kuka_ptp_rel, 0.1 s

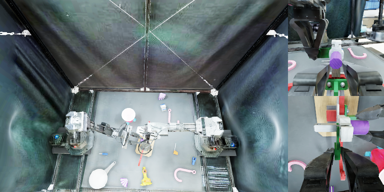R joints -3 17 -6 0 77 -78, 21 -25 144, 0 2 -100, 24 97 1, 9. L joints 9 15 55 23 -72 -6, -15 22 135, -24 -97 -1, -97 24 -1, 19. Camera -219 16 1240, 44 -1 -90, 1 -100 1

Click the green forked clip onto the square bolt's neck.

R: PTP_REL {A1 0.19, A2 0.04, A3 -0.09, A4 -0.15, A5 0.11, A6 0.18}
R: GRIP(0.0)
L: GRIP(9.2)
